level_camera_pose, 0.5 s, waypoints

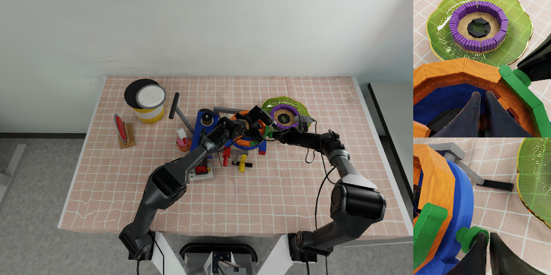R 266 817 443, -59 65 49, 80 54 25, 3. L 187 776 458, 57 71 42, 59 1 -81, 3. Camera 947, -2 88 47, 100 2 0
R567704361441565549580554525003 L547694364557571542559501419003

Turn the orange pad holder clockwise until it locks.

L547696361556572540558500419002
